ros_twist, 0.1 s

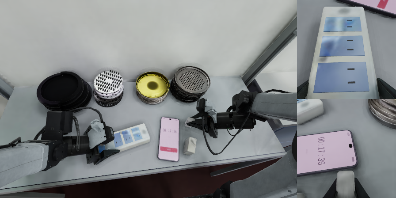R 273 -219 45, 29 77 -57, 93 -37 -3, 15. L 232 71 27, 18 -80 -57, -97 -23 2, 67. Camera 59 1 561, 53 -12 -84, -12 -99 6

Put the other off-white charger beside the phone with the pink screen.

right_twist: {linear: {x: 0.000, y: -0.001, z: -0.028}, angular: {x: -0.02, y: -0.03, z: 0.01}}
right_gripper: {position: 0.000}
left_twist: {linear: {x: 0.000, y: 0.000, z: 0.000}, angular: {x: 0.00, y: 0.00, z: 0.00}}
left_gripper: {position: 0.025}
